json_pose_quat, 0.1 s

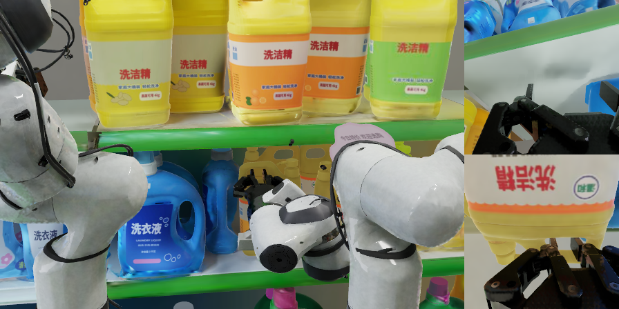R 487 -60 203, 98 10 15, -10 99 1, 25. L 351 452 385, 45 0 -89, 4 100 2, 87. Camera -826 -28 638, 96 2 -28, 2 -100 0
{"right": {"position": [0.487, -0.060, 0.203], "rotation": [0.758, -0.030, 0.650, 0.042], "gripper": 0.025}, "left": {"position": [0.351, 0.452, 0.385], "rotation": [0.230, 0.021, 0.973, 0.007], "gripper": 0.087}}

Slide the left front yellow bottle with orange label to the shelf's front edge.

{"right": {"position": [0.487, -0.060, 0.211], "rotation": [0.764, -0.030, 0.643, 0.043], "gripper": 0.039}}
